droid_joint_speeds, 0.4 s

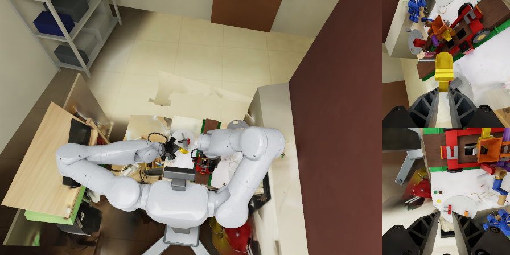R joints 57 -76 -64 -131 104 46 15, 248 -165 217, -5 -26 -97, 98 -18 0, 16. L joints -3 -20 30 -137 0 23 -20, 337 59 196, 45 -54 -71, -62 38 -69, 11. Camera -155 -47 1355, 48 3 -88, 10 -99 2

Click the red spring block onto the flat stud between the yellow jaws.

[0.00, -0.01, 0.00, 0.00, 0.00, 0.00, 0.01, 0.81, -0.03, 0.01, 0.02, 0.04, 0.15, -0.18, -0.07, 1.00]
